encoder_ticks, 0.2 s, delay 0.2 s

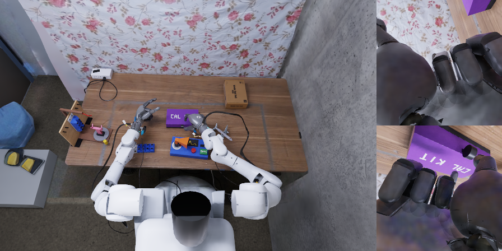R joints -37 -42 -52 -121 -36 -38 15, 538 6 104, 17 32 -93, -98 8 -16, 38, tips -60 -140 229, -58 -188 232, -21 -142 134, -1 -145 130, 17 -146 120. L joints 50 33 23 -79 -39 -12 -2, 631 174 160, 27 -96 -1, 86 24 -45, 95, tips -89 115 213, -94 232 210, -35 150 115, -16 152 116, 7 158 113. Camera -142 16 1306, 49 -2 -87, 0 -100 2
1624,1573,1452,669,1638,1618,2219,38,-60,-140,229,-58,-188,232,-21,-142,134,-1,-145,130,17,-146,120,2616,2422,2304,1155,1602,1908,2020,95,-89,115,213,-94,232,210,-35,150,115,-16,152,116,7,158,113

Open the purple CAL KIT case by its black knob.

1626,1581,1449,679,1638,1622,2214,42,-60,-140,229,-58,-187,232,-21,-142,134,-1,-145,130,17,-146,120,2616,2422,2304,1155,1602,1908,2020,95,-89,115,213,-94,232,210,-35,150,115,-16,152,116,7,158,113
